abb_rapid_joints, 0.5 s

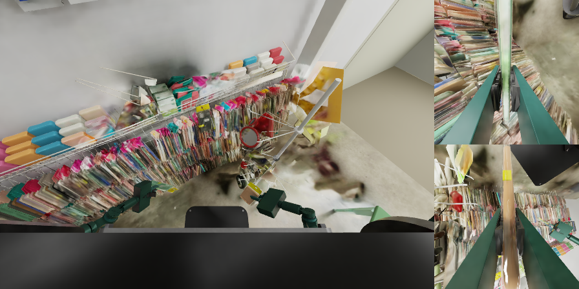R joints -119 106 123 -75 66 56 71, 247 -218 678, 37 62 -69, -72 66 20, 11. L joints 99 81 -72 -49 98 3 -32, 308 391 636, 57 -23 -79, -78 15 -61, 11. Torso joints 38. Base. Camera 60 -1 1590, 51 0 -86, 0 -100 0
T_ROB_R: MoveAbsJ [-118.7,106.3,123.1,-75.3,65.6,56.4,71.1], vmax, fine, tool0;
T_ROB_R: g_MoveTo 11.2;
T_ROB_L: MoveAbsJ [99.3,80.8,-71.6,-48.8,98.4,3.3,-31.7], vmax, fine, tool0;
T_ROB_L: g_MoveTo 11.1;
Set_torso [37.8];
Set_base [0.0,0.0,0.0];

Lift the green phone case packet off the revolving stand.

T_ROB_R: g_MoveTo 0.3;
T_ROB_L: MoveAbsJ [82.0,87.6,-59.8,-42.4,76.0,-20.8,-45.7], vmax, fine, tool0;
T_ROB_L: g_MoveTo 0.0;
Set_base [0.0,0.1,0.1];
